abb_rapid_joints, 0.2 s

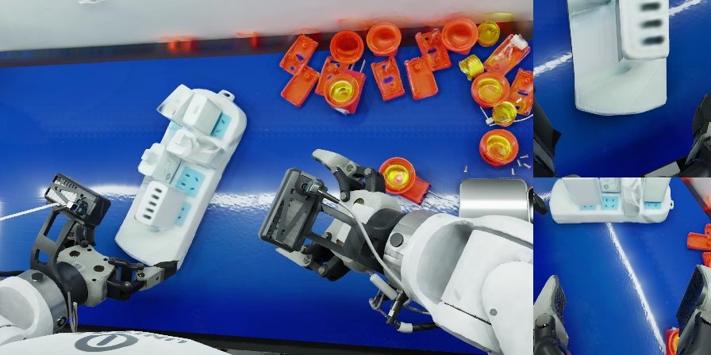R joints -106 -62 74 -129 -69 -38 37, 267 -21 143, 34 82 -46, 92 -38 1, 102. L joints 130 -51 -83 -132 64 4 -38, 229 219 51, 52 -28 -80, -40 -91 5, 119. Camera 155 -201 848, 19 29 -94, 6 -96 -29
T_ROB_R: MoveAbsJ [-106.1,-61.7,74.3,-129.0,-69.3,-38.0,36.5], vmax, fine, tool0;
T_ROB_R: g_MoveTo 101.6;
T_ROB_L: MoveAbsJ [130.3,-50.6,-83.3,-131.8,64.4,4.4,-37.5], vmax, fine, tool0;
T_ROB_L: g_MoveTo 118.8;

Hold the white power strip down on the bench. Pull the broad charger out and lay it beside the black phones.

T_ROB_R: MoveAbsJ [-105.7,-67.8,66.6,-122.7,-80.3,-36.3,25.8], vmax, fine, tool0;
T_ROB_R: g_MoveTo 92.1;
T_ROB_L: MoveAbsJ [127.3,-43.8,-94.3,-131.2,43.5,-6.3,-47.6], vmax, fine, tool0;
T_ROB_L: g_MoveTo 77.0;
